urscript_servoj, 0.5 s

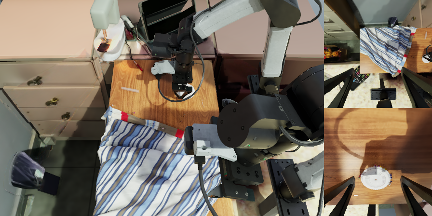R joints -7 100 61 -48 0 -7, 303 -208 30, 4 0 -100, 0 -100 0, 98. L joints 13 77 98 -84 7 10, 274 212 307, 47 -1 -88, 1 -100 1, 98. Camera 368 405 797, 0 -56 -83, -100 0 0
servoj([-0.1263, 1.7440, 1.0655, -0.8458, -0.0045, -0.1245]) # right
rq_move(2) # right
servoj([0.2213, 1.3363, 1.7090, -1.4614, 0.1153, 0.1806]) # left
rq_move(0) # left

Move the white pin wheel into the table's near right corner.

servoj([-0.1228, 1.7580, 1.0242, -0.8357, 0.0006, -0.1214]) # right
rq_move(1) # right
